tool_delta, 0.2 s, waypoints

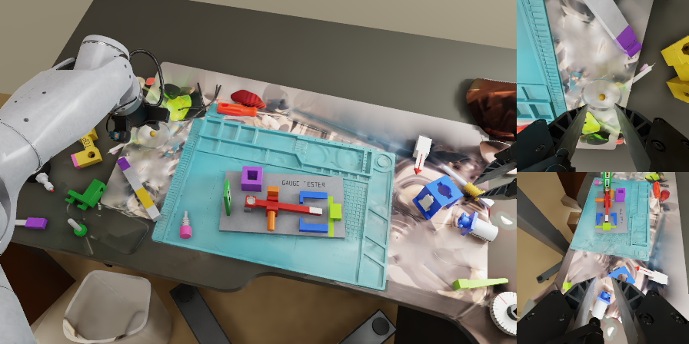R 378 620 305, -50 86 2, 5 1 100, 23. L -243 737 520, 5 97 26, -99 1 17, 40. Camera 790, 0 88 48, 100 0 0

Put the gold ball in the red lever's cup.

R500500500500500500501 L501501517499501500493
